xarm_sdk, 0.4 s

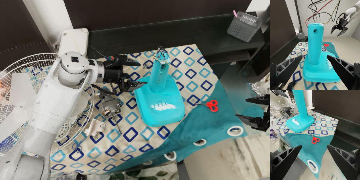R 275 -454 119, 62 42 -66, 57 -82 0, 82. L 490 -108 176, 0 -90 -44, -100 0 0, 81. Camera 104 12 778, 47 -12 -87, -25 -97 0
right.set_servo_cartesian([274.8, -453.8, 119.4, 179.8, -48.4, 34.8])
right.set_gripper_position(842)
left.set_servo_cartesian([489.7, -108.5, 175.7, 179.9, -64.0, -89.9])
left.set_gripper_position(841)

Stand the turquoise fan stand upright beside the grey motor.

right.set_servo_cartesian([275.0, -453.6, 119.1, 179.8, -48.4, 34.8])
right.set_gripper_position(850)
left.set_servo_cartesian([482.9, -65.7, 230.7, 181.1, -64.3, -91.3])
left.set_gripper_position(849)
